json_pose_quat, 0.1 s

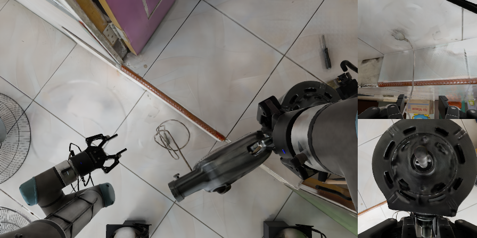R 413 -58 670, 0 0 -100, -87 -48 0, 28. L 390 325 246, 48 -76 -44, 84 54 -1, 56. Camera 412 106 1130, 8 1 -100, 1 -100 -1
{"right": {"position": [0.413, -0.058, 0.670], "rotation": [0.001, 0.862, -0.508, 0.000], "gripper": 0.028}, "left": {"position": [0.390, 0.325, 0.246], "rotation": [0.464, 0.402, 0.746, -0.258], "gripper": 0.056}}

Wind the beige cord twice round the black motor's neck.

{"right": {"rotation": [0.001, 0.861, -0.508, 0.000], "gripper": 0.000}, "left": {"position": [0.394, 0.278, 0.237], "rotation": [0.470, 0.368, 0.768, -0.231], "gripper": 0.057}}
